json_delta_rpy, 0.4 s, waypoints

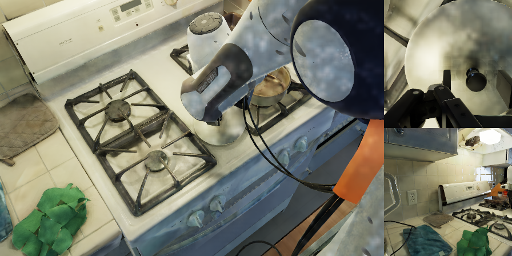R 478 -101 49, -1 -17 -98, -58 80 -14, 51. Camera 58 296 784, 47 -34 -81, -59 -81 -1

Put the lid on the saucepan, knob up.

{"arm": {"position": {"x": -1.5, "y": 1.7, "z": -3.0}, "rotation": {"roll": 0.6, "pitch": -0.2, "yaw": 0.0}, "grip": 0.00}}
